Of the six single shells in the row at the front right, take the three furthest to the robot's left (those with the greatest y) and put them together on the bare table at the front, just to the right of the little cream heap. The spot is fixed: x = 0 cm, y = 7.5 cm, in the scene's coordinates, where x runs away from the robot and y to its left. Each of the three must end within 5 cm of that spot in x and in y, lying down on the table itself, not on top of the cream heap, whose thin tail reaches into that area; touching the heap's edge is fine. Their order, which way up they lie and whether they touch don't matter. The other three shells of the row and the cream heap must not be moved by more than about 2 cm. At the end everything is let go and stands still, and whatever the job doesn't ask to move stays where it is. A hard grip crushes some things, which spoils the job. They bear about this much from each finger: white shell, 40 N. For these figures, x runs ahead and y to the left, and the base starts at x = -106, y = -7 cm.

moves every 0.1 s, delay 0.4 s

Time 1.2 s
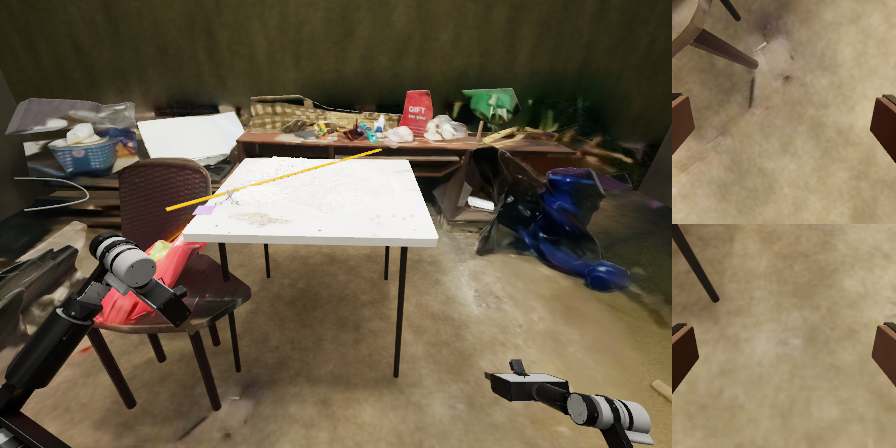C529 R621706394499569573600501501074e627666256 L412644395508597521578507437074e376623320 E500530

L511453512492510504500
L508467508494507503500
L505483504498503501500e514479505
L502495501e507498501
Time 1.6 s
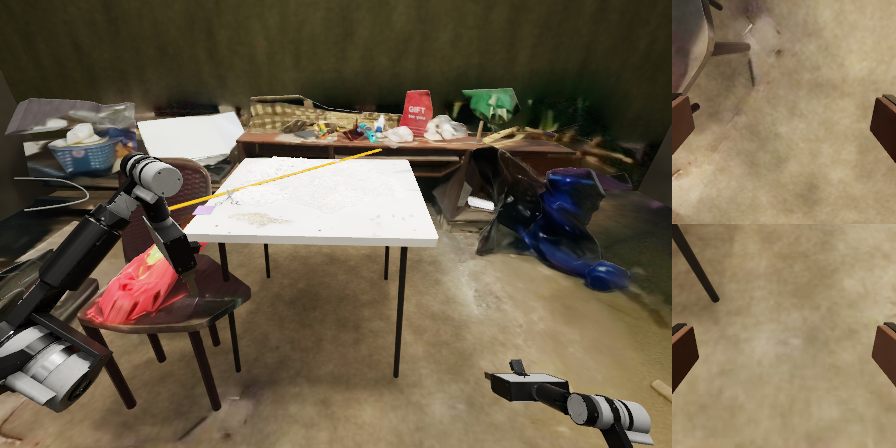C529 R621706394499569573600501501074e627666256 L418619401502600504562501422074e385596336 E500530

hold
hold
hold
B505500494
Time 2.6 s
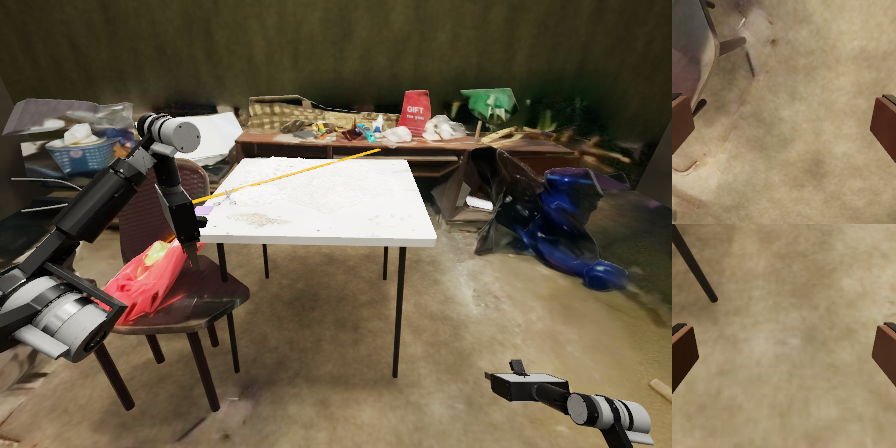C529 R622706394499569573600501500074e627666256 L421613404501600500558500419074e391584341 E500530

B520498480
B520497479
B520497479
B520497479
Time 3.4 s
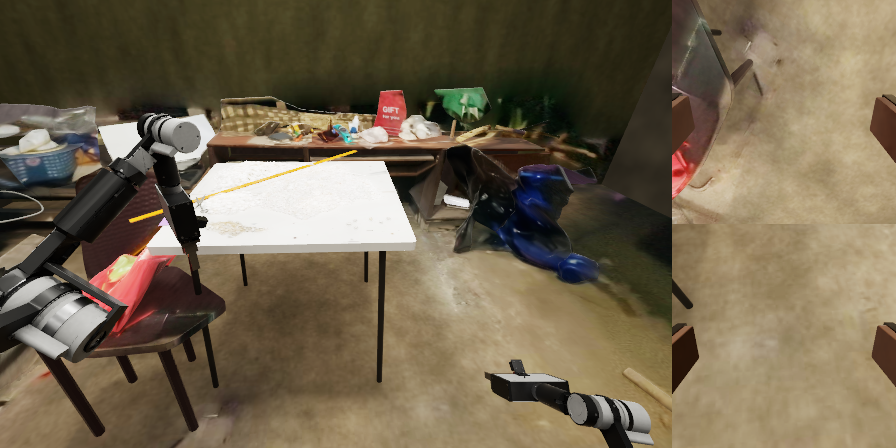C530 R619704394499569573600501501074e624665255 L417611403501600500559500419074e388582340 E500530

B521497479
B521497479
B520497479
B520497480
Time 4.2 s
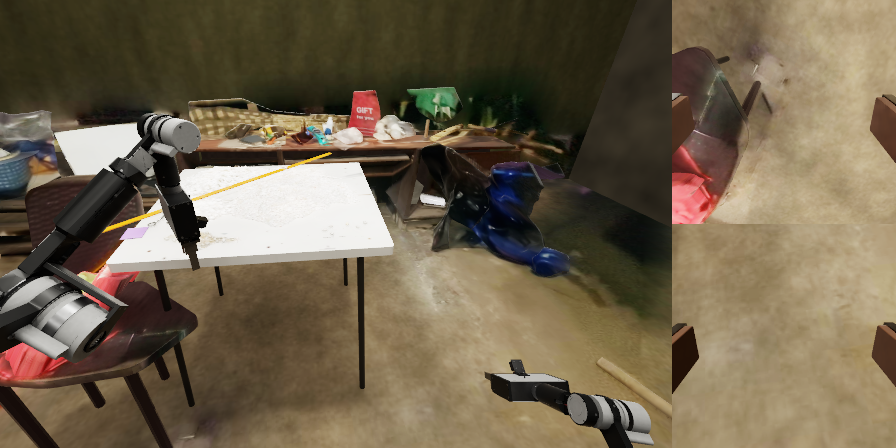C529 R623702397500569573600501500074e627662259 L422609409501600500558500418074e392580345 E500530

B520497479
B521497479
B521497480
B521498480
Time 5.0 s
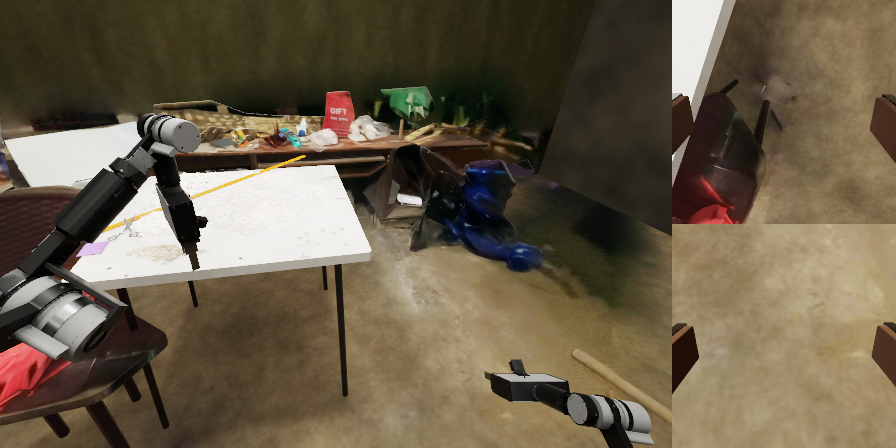C530 R622702390499569573600501501074e627663252 L421609400501600500559500419074e391580336 E500530

B520498479
B521498480
B521498480
B521497480
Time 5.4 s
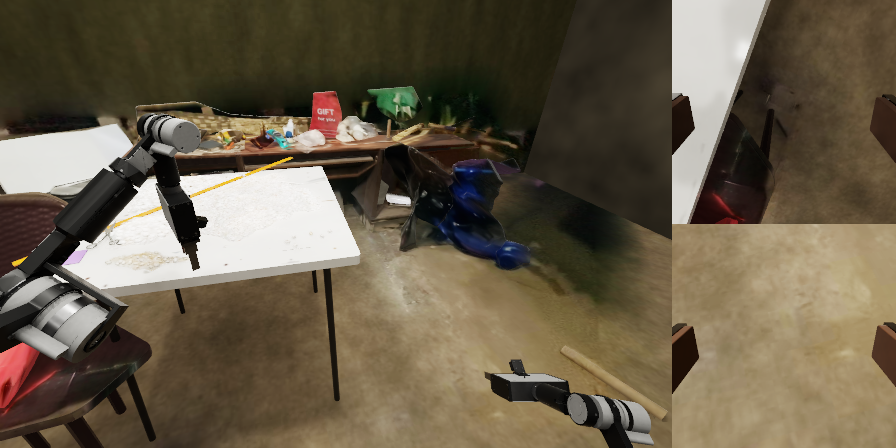C530 R616705397500569573600501500074e620665259 L416612409501600500558500418074e385583346 E500530

B521497480
B520497479
B520498479
B520498479
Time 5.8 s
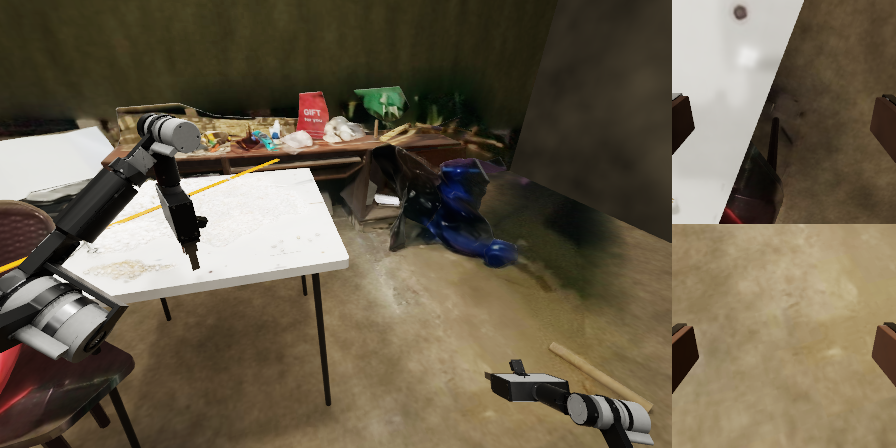C530 R618707393499569573600501501074e624667255 L417614402501600500559500419074e388585338 E500530

B520498479
B521498480
B521498479
B521498479
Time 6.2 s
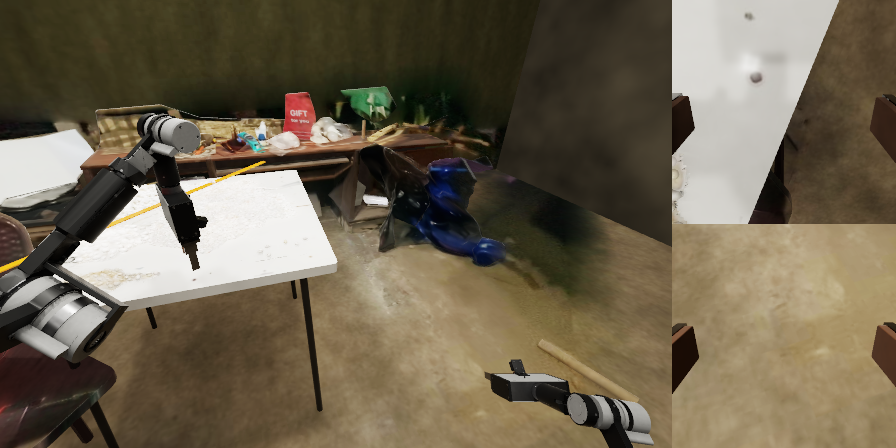C529 R619705394500569573600501499074e621666256 L418612408501600500557500418074e387583345 E500530

B521498479
B521498479
B520498480
B520498480
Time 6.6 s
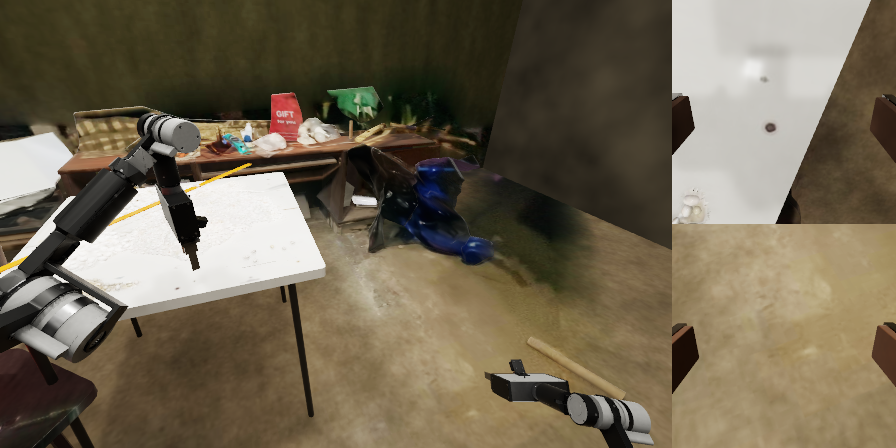C530 R619705393499569573600501501074e624666255 L418613403501600500558500419074e388584339 E500530

B520498480
B520498479
B521498479
B521498479
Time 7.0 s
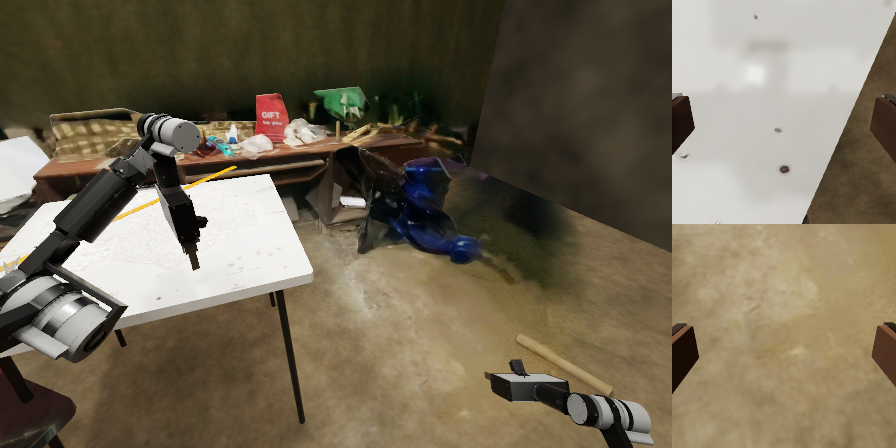C529 R620703394499569573600501500074e624663256 L419610405501600500558500419074e389581342 E500530

B521498479
B521498480
B521498480
B521498480
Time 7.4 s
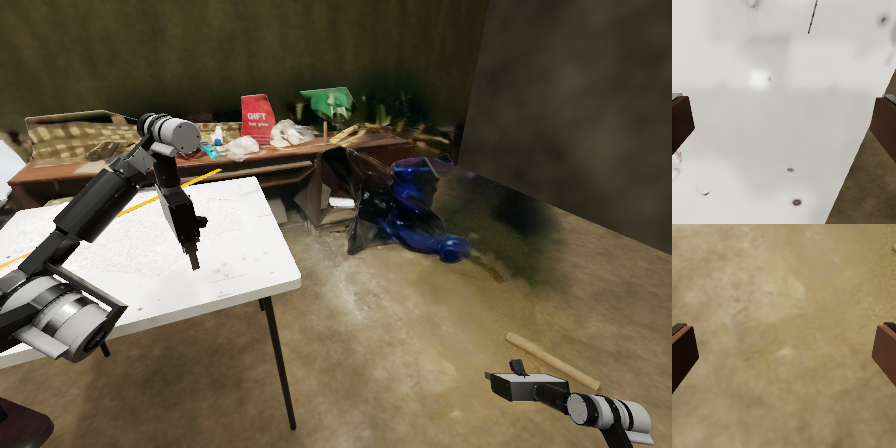C529 R620701397500569573600501499074e624661259 L419608410501600500557500418074e389579347 E500530

B516499485
B511499490
B506499494
hold
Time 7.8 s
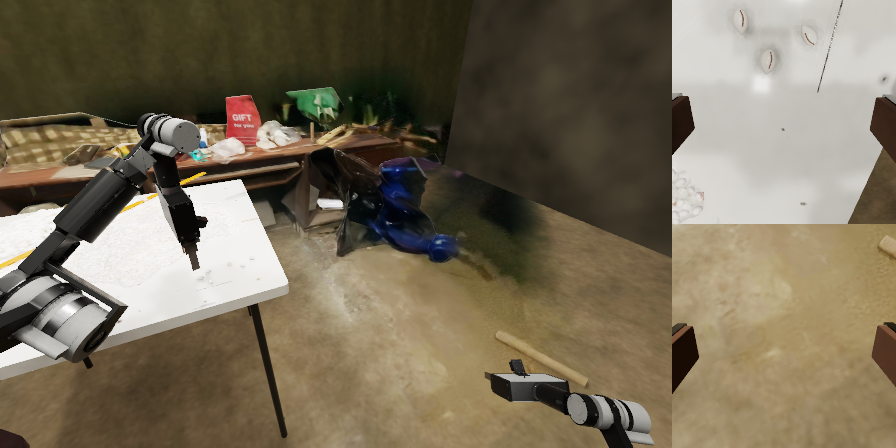C528 R618699397500569573600501500074e621660258 L417606409501600500558500418074e386577345 E500530

hold
hold
hold
hold
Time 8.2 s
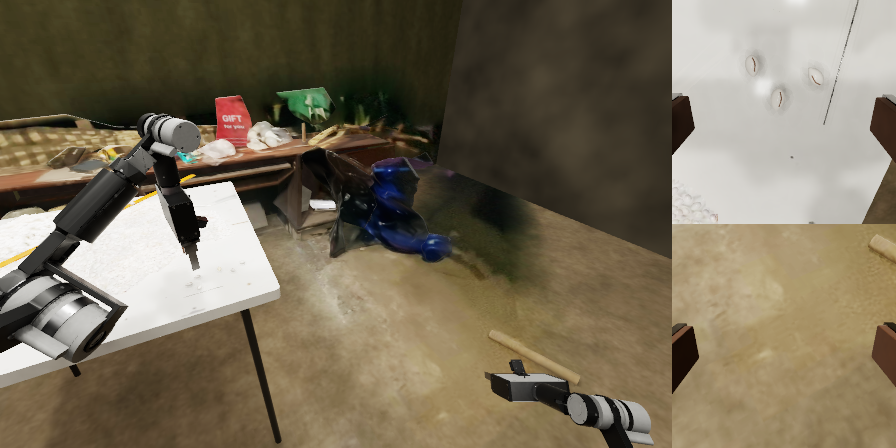C530 R616701391499569573600501501074e621662253 L415609401501600500558500419074e385580337 E500530

L496510498500500500477
L492519496500500500477
L490524495499500501465
L490527495500500501470
L494523497500500500490
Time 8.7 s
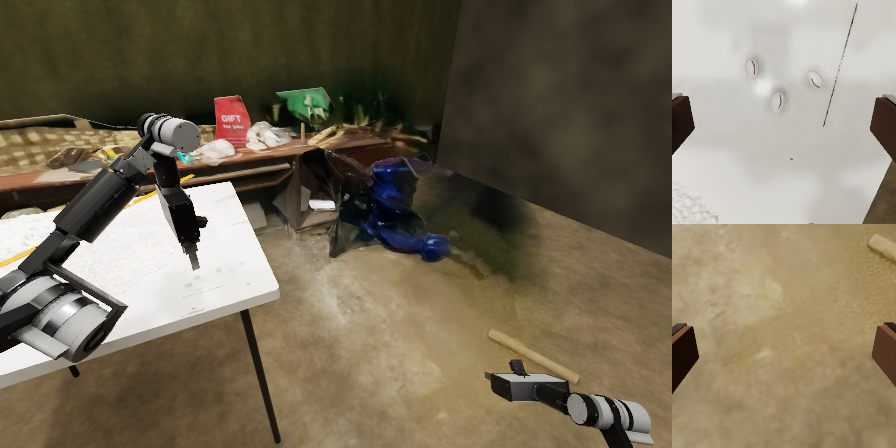C530 R616701391499569573600501501074e621662253 L413611400501600500558500419056e383583336 E500530

L497520499
L499511499e504511497
L500502499e505506499
hold
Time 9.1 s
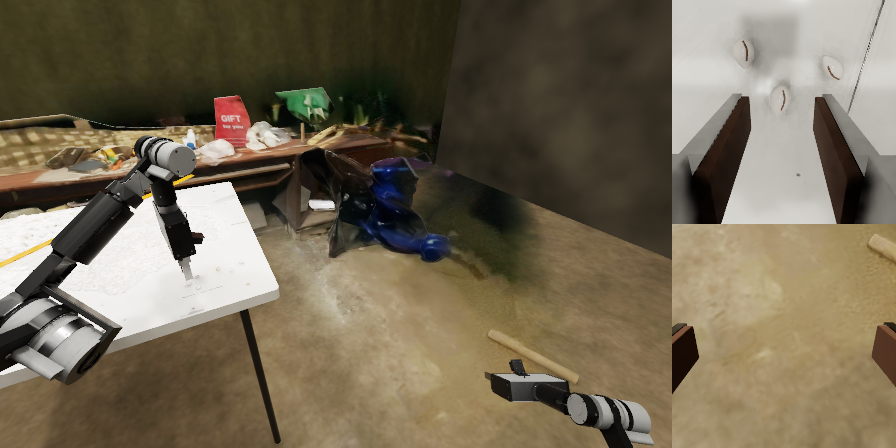C530 R615701391499569573600501501074e621662253 L410621398500600500558500419025e381590335 E500530

hold
hold
L500501501
L500502501
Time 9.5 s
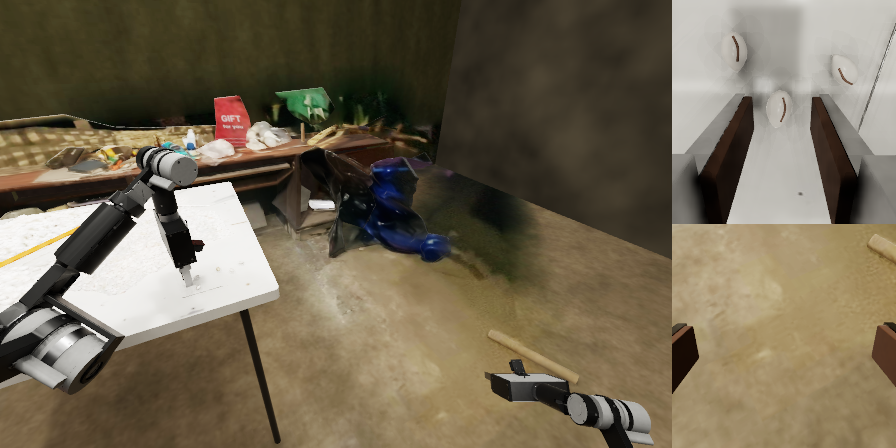C530 R615701391499569573600501501074e621662253 L410623398500600500558500419024e381593334 E500530

L500502501
L501502501
hold
L500502500
L499503500
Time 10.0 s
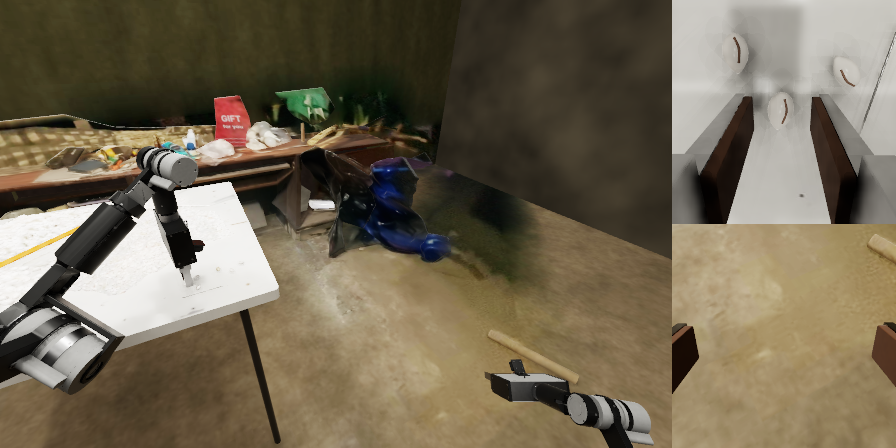C530 R615701391499569573600501501074e621662253 L410624399500600500558500419024e381593334 E500530

L499503500
L499503500e505505499
L499503500e505505499
L501503499
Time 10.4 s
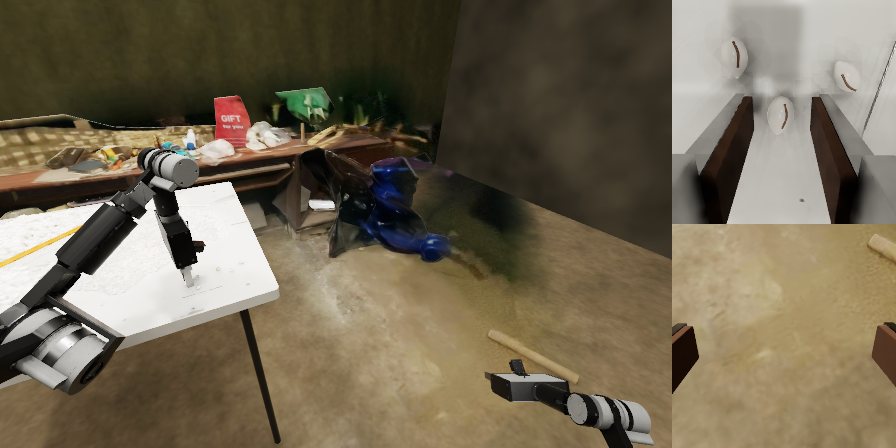C530 R615701391499569573600501501074e621662253 L410624399500600500558500419024e382593333 E500530

L500502499
L499502500
L499503500
L499503500
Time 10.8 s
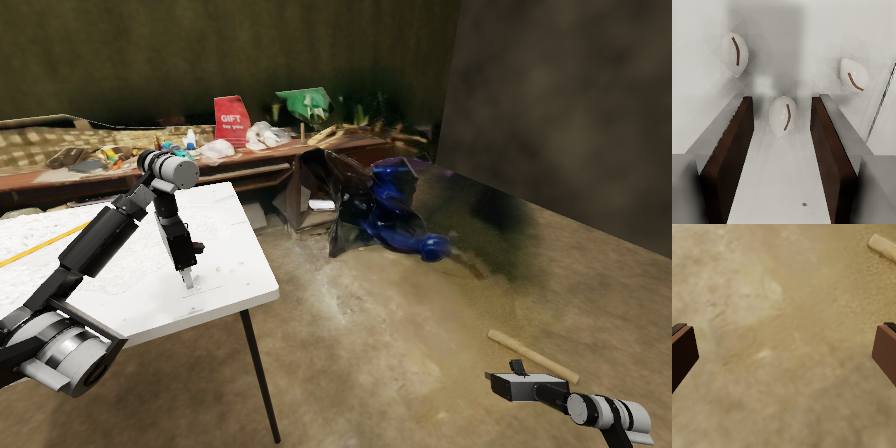C530 R615701391499569573600501501074e621662253 L410625398500600500558500419024e383595333 E500530

L499502500
L499502499
L499503499
L499503500
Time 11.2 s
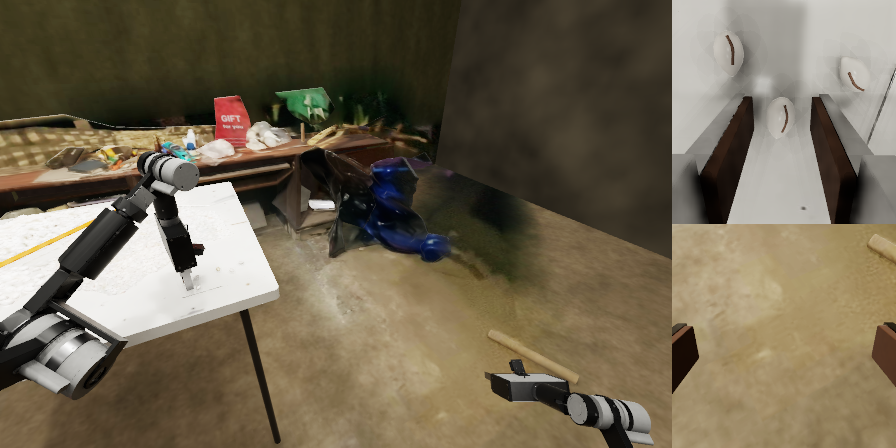C530 R615701391499569573600501501074e621662253 L409626398500600500558500419024e382595333 E500530

L500500500
hold
hold
L500499500
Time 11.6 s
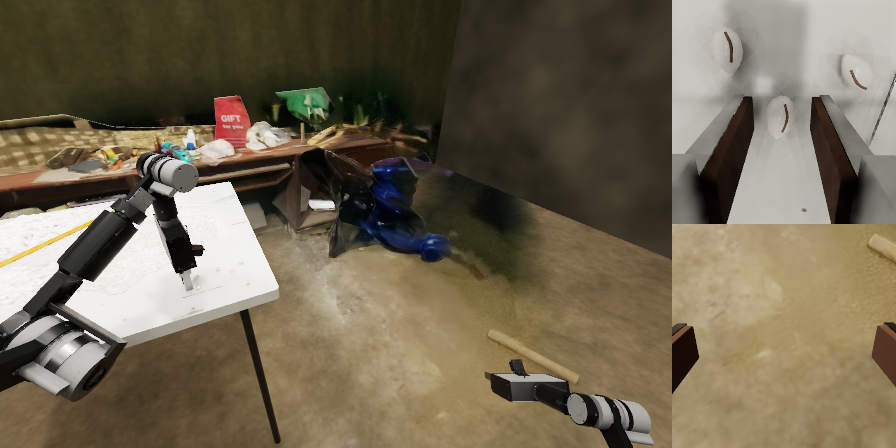C530 R615701391499569573600501501074e621662253 L409626398500600500558500419024e382596333 E500530

L500498500
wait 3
L500500501500500500495
L500500500500500500495
L500500500500500500489
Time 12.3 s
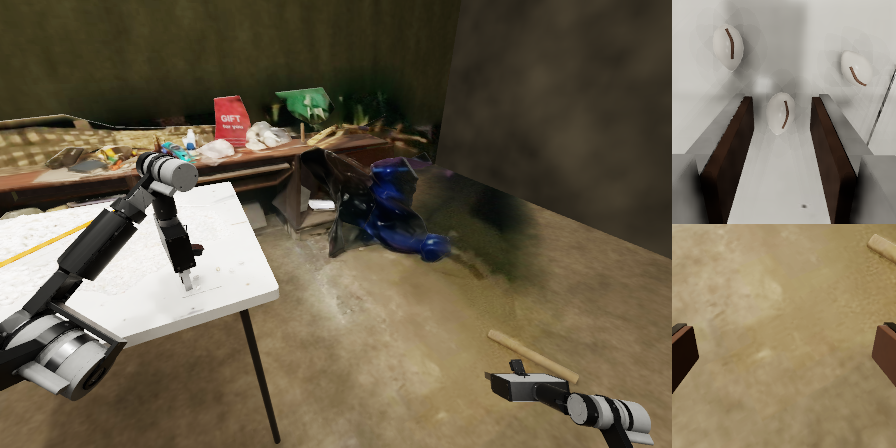C530 R615701391499569573600501501074e621662253 L409626398500600500558500419024e382596333 E500530

L500501500500500500490
L500501500500500500494
hold
hold
hold
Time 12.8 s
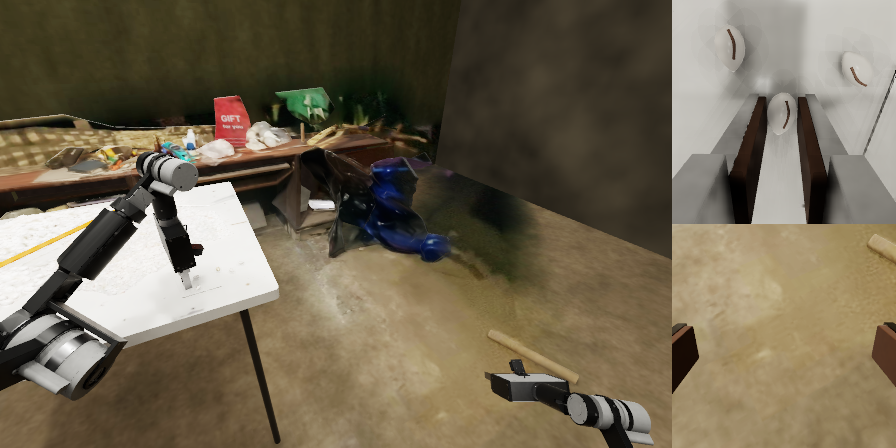C530 R615701391499569573600501501074e621662253 L409626398500600500558500419011e382595333 E500530

hold
L500493500500500500505
L500486500
L501480500
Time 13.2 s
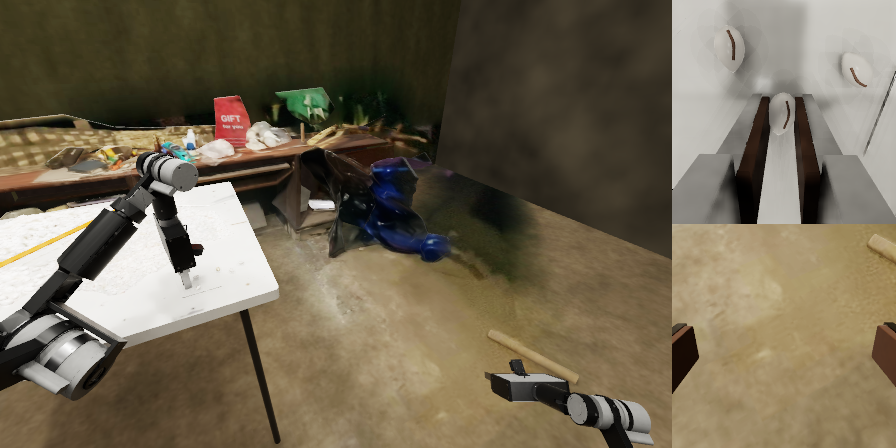C530 R615701391499569573600501501074e621662253 L409625398500600500558500419010e382594333 E500530

L501476500
L500486501
L500497501
hold
hold
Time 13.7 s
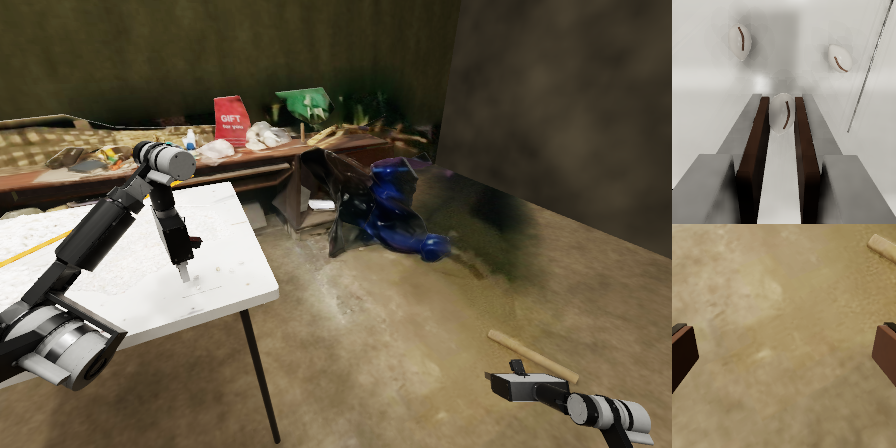C530 R615701391499569573600501501074e621662253 L409618398500600500558500419010e383591334 E500530

L488498494500494500500
L476496489500488500500
L461494483501481500500
L448492476501475500500
L444495474500474500500
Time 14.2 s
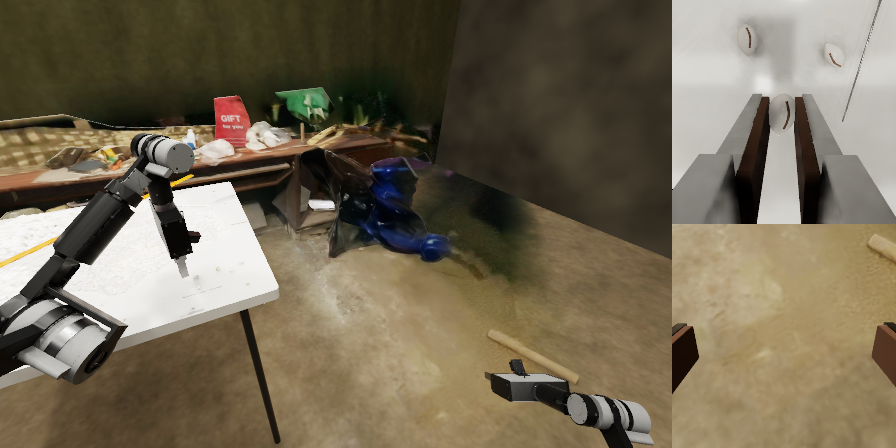C530 R616701391499569573600501501074e621662253 L406616396500600500564500423010e380592334 E500530

L442497474500473500500
L442501474500472500500
L442504473500472500500
L448511476500475500500
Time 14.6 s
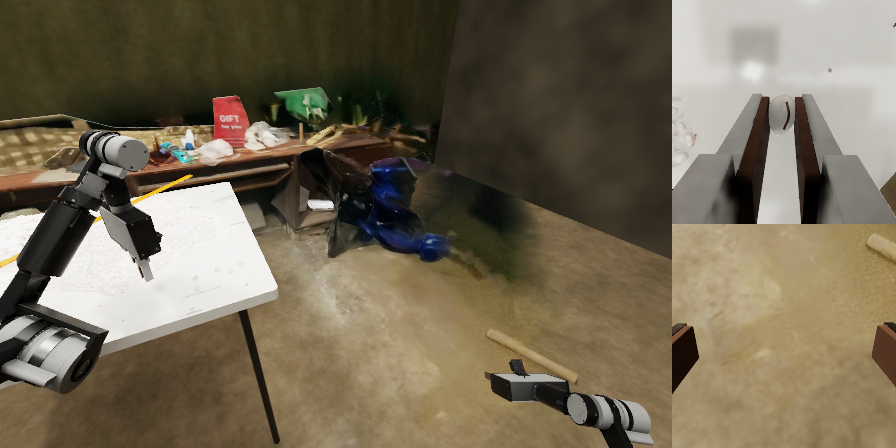C530 R615701391499569573600501501074e621662253 L383613386500600500588500452010e370599330 E500530

L455519479500478500500
L476524488500489500500
L494526497
L499519499
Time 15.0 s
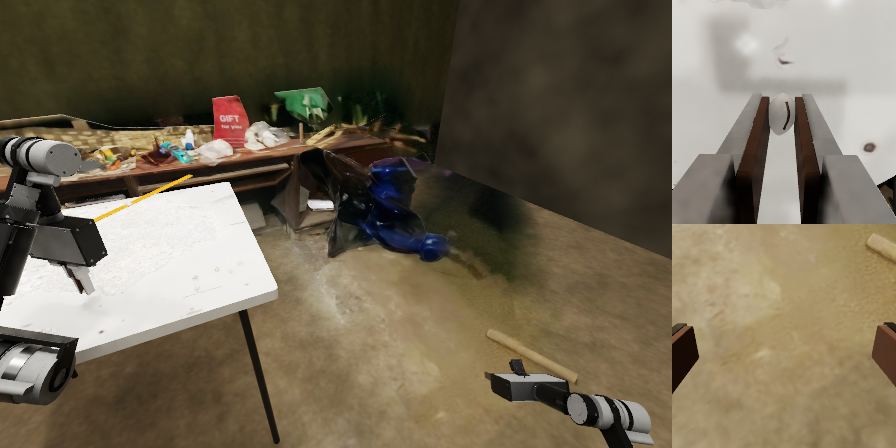C530 R615701391499569573600501501074e621662253 L358616376500600500600500491010e361606324 E500530

L500511500
L500506500500500500514
L500502500500500500513
hold
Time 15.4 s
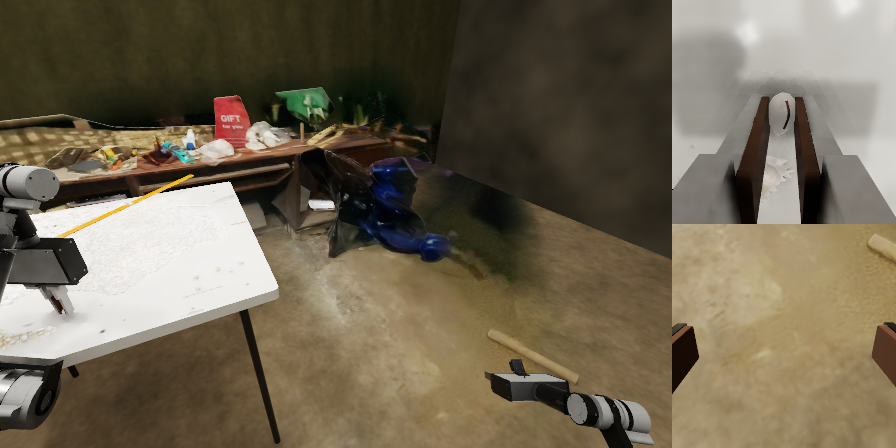C530 R615701391499569573600501501074e621662253 L355625374500600500600500497010e357613319 E500530

hold
hold
hold
L500489500
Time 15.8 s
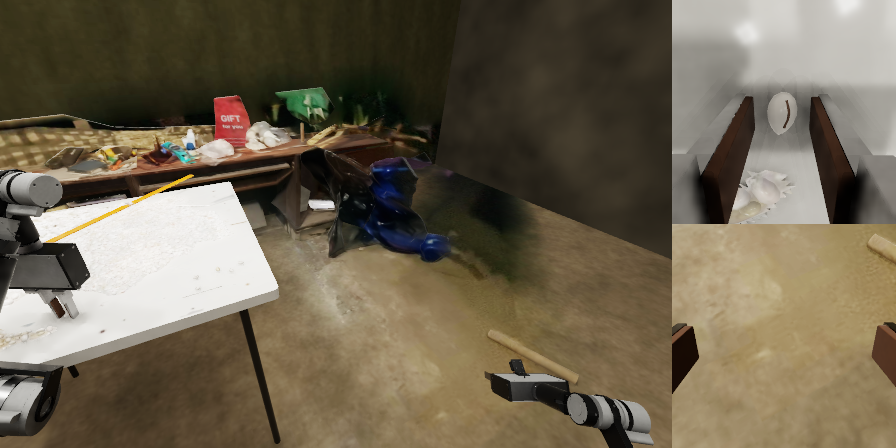C530 R615701391499569573600501501074e621662253 L355626374500600500600500497023e357613319 E500530

L500478500
L517473507500499500500
L534472513500497500500
L546483517501497500500
L554493520501497500500
L556497520500497500500
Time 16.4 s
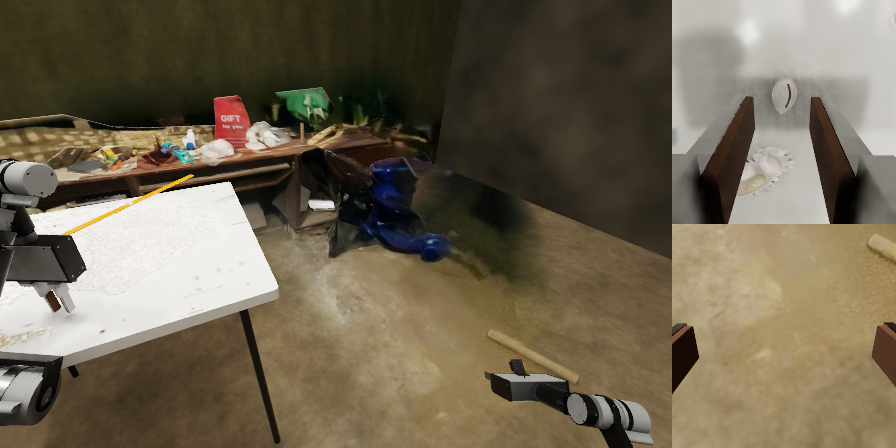C530 R615701391499569573600501501074e621662253 L357618375500600500600500498023e361609322 E500530

L556499520500497500500
L555502520500497500500
L556504520500497500500
L554505518500497500500
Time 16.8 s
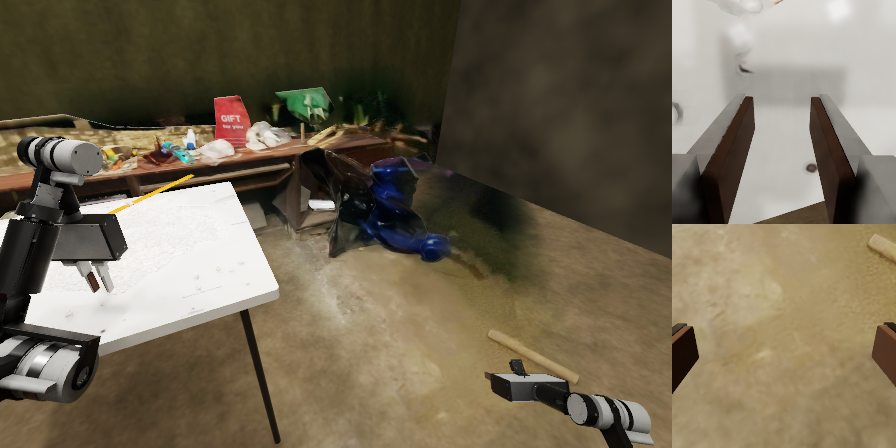C530 R615701391499569573600501501074e621662253 L380614383499600500600501503023e376603329 E500530

L551506517500497500500e527487504
L539505514e517488504
L526503509499498500500
L513501504
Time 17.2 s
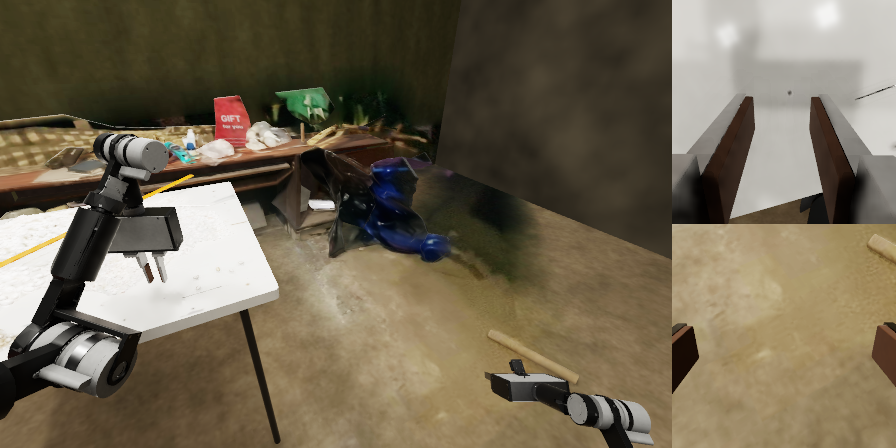C530 R615701391499569573600501501074e621662253 L407616392499600501600501509023e393598332 E500530

L503500501
L500500500
hold
hold
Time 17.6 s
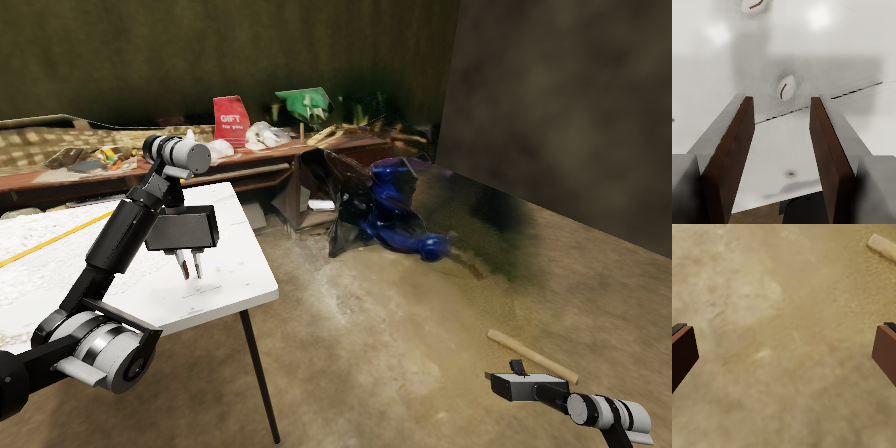C530 R616701391499569573600501501074e621662253 L417617395500600500599500511023e399595333 E500530

L500509501
L499518502
L499518500
L499515499
L500512500
L500509500e492506499
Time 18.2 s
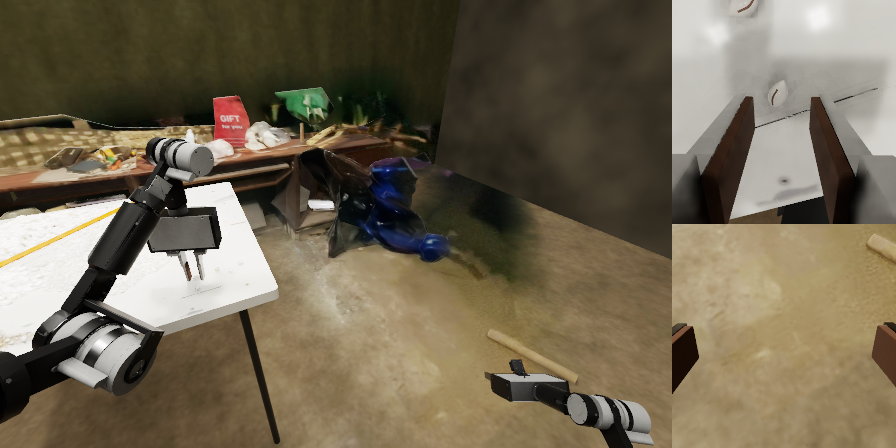C530 R615701391499569573600501501074e621662253 L417621396500600500599500512023e399597332 E500530

L500504500500501500495e492503500
L499501500500500500495
L500500499500500500490
L500500499500500500490
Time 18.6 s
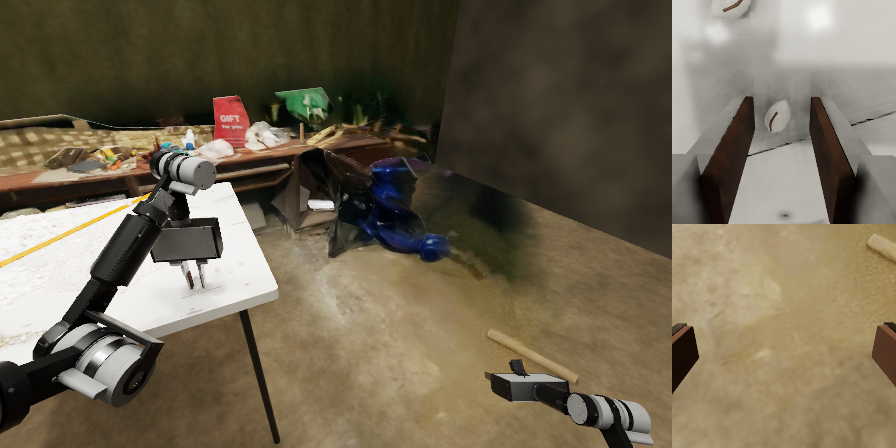C530 R615701391499569573600501501074e621662253 L417626396500600500599500511021e398599331 E500530

L500501500500500500494
hold
hold
hold
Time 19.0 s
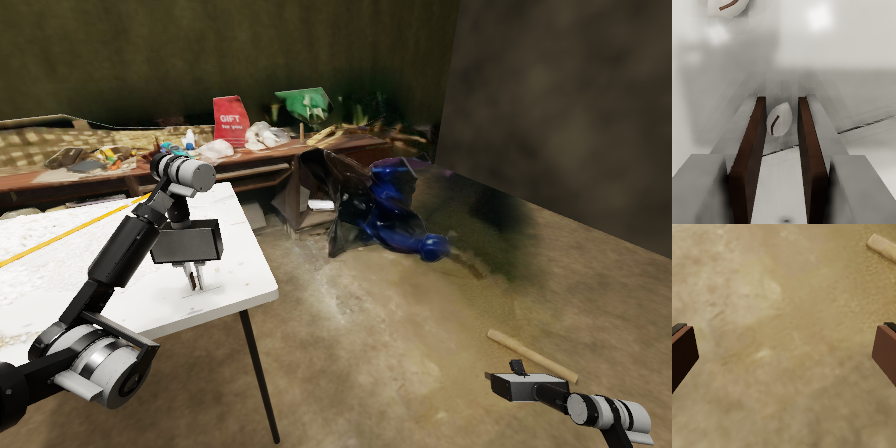C530 R615701391499569573600501501074e621662253 L417626396500600500599500511010e397600331 E500530

hold
L500493500
L500486500
L500480501
L500476500
L500486500
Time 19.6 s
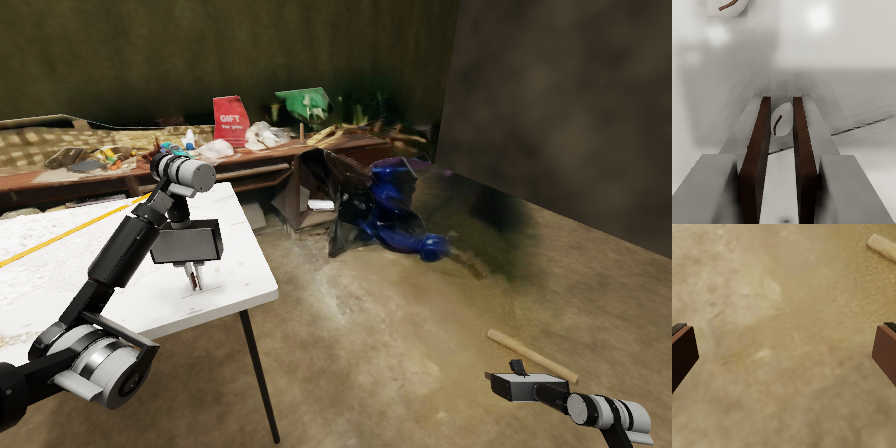C530 R615701391499569573600501501074e621662253 L417625396499600500599501511009e397598331 E500530

L500497501
hold
hold
hold
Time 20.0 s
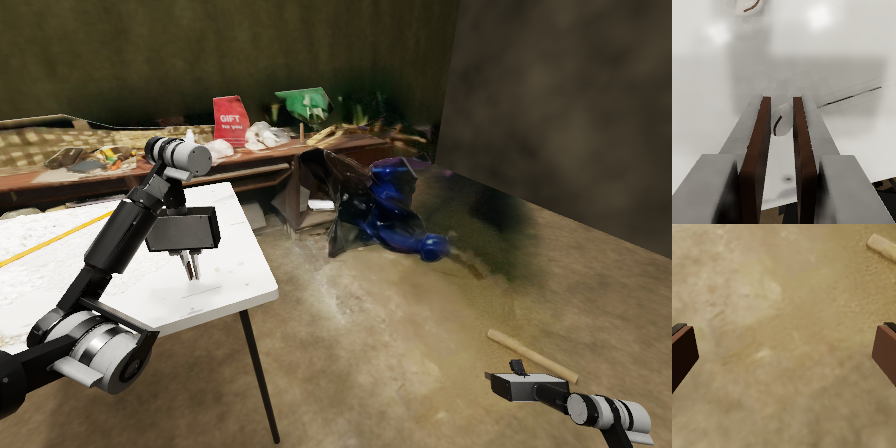C530 R615701391499569573600501501074e621662253 L417617396499600500599501511009e397594333 E500530

L488498495
L475497490500501500500
L458496485500503500500
L445493480500504500500
L440494478500503500500
L438495478501503500500
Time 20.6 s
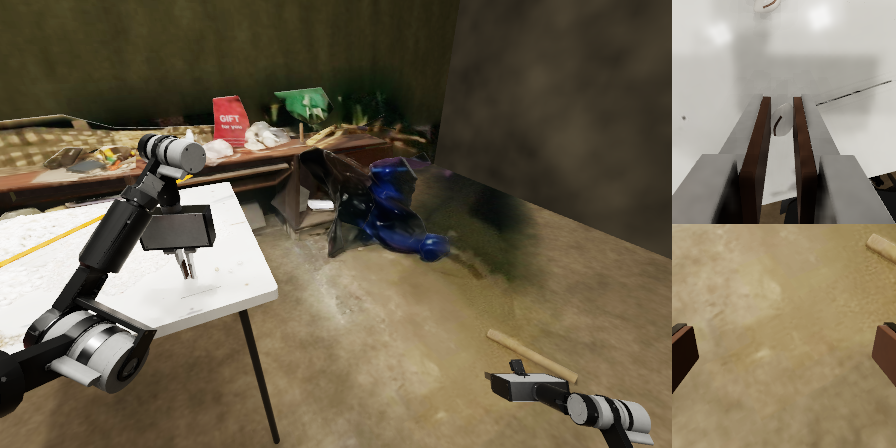C530 R615701391499569573600501501074e621662253 L411616394499600500599501511009e392596332 E500530

L439497477501503500500
L438500477500503500500
L438503477500503500500
L438504476500503500500
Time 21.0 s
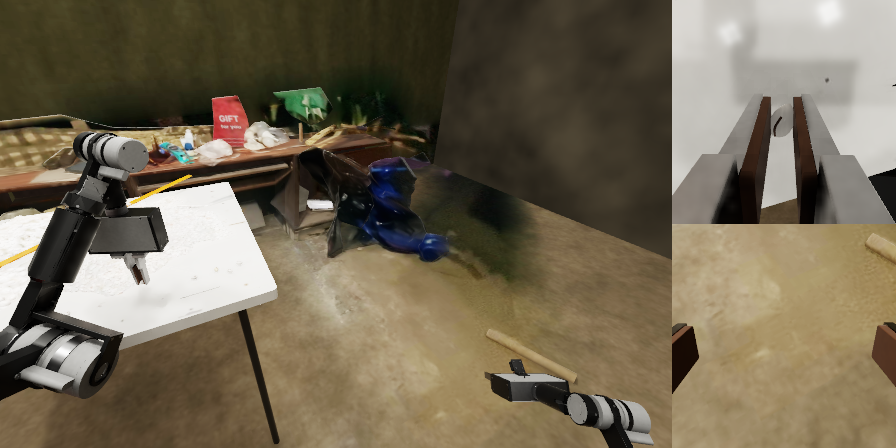C529 R614700397499569573600501500074e619661259 L384612392500600500600500504009e374600337 E500530

L442510478500503500500
L445517480500502500500
L469523488
L493527496e488516484
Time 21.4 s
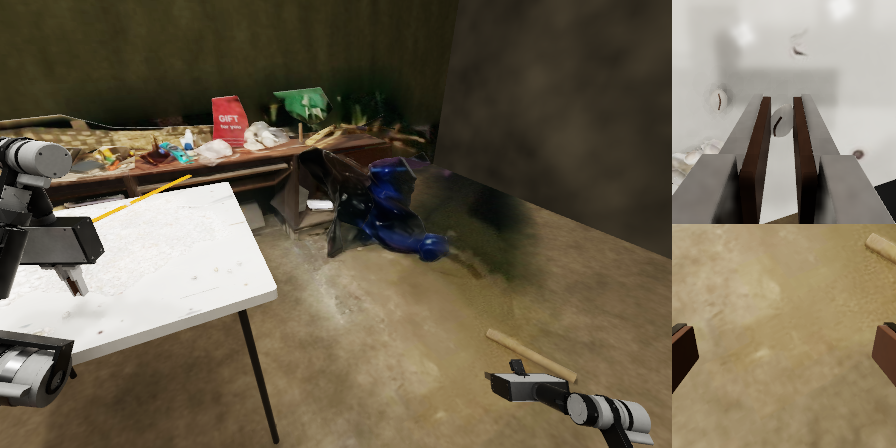C529 R614700397499569573600501500074e619661259 L353613381500600501600500498009e354605329 E500530

L499520499e492511489
L499512499
L500506500500500500514
L500502499500500500514
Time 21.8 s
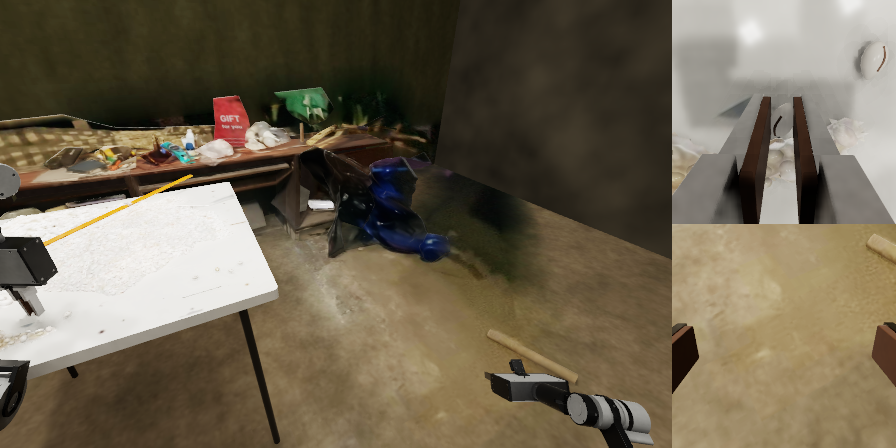C530 R615701391499569573600501501074e621662253 L343623369500600501600500498009e346610315 E500530

L500500499500500500504
hold
hold
hold
